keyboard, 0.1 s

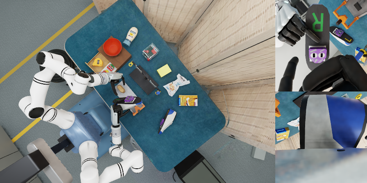R -82 969 -49, 63 49 60, -43 -43 79, 69, tips -32 60 139, -36 142 137, -30 80 72, -46 83 66, -64 89 60. L -113 915 53, 54 42 -73, 35 69 64, 90, tips 36 50 139, 37 154 135, 32 81 71, 49 85 65, 65 90 57. Camera 1235, -1 100 4, 100 1 0

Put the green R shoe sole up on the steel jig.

R> a3 r1 w3 q1 x45 L> z6
